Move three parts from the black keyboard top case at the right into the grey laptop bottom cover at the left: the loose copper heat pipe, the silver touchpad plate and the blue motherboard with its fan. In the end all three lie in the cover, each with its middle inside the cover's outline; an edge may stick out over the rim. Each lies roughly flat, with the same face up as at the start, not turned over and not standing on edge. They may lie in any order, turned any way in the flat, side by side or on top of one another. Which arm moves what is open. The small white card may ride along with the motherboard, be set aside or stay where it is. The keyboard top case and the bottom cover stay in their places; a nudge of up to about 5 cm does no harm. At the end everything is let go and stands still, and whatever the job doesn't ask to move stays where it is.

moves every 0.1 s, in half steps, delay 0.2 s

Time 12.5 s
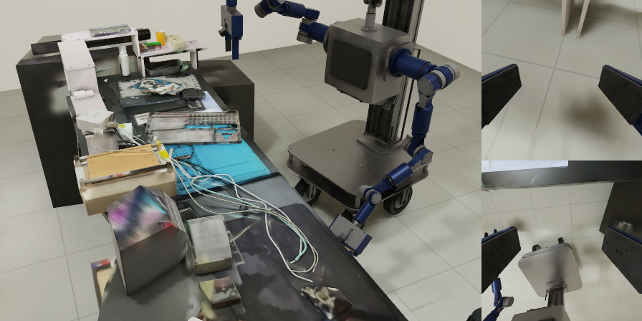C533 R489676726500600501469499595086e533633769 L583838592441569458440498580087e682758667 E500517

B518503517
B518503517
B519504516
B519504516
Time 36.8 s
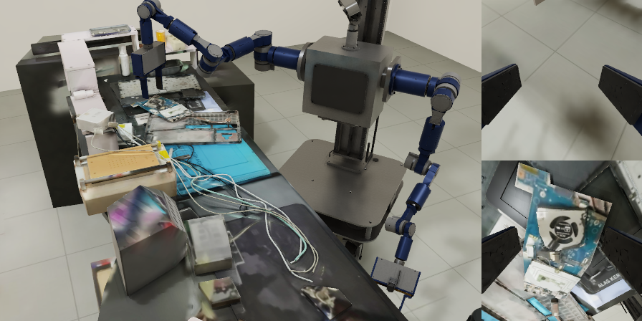C533 R414698680499600500544500590086e472658674 L621838530464569437412498548087e680758639 E442529

R500526502504504502500
R500518502e496532496
R500518500e492532500
R500522502
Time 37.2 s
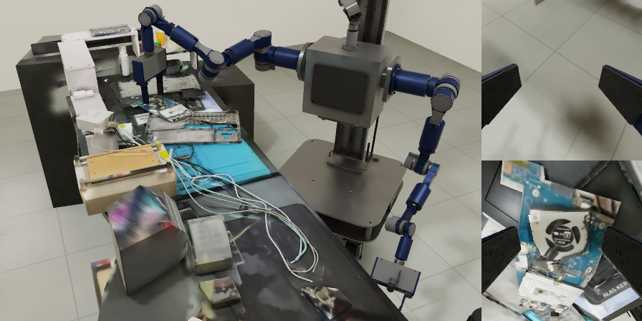C533 R414703681499600503546498589086e473664672 L621838530464569437412498548087e680758639 E442529

R500512500
R500506500
R500508500
R500506500500500500460
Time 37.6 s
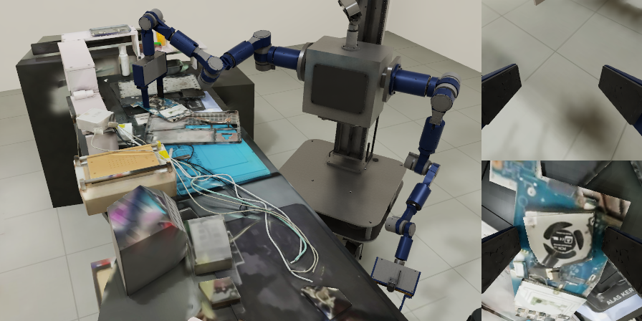C533 R413707681498600504546498589086e473668672 L621838530464569437412498548087e680758639 E442529

R500502500500500500460
R500500500500500500460
R500500500500500500460
R500500500500500500460
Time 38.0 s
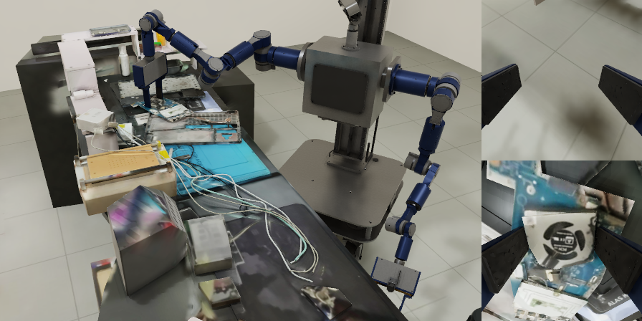C533 R414707681499600503546498589069e473669672 L621838530464569437412498548087e680758639 E442529

R500492500
R500482500
R502476498
R504474496498500498490e492488510
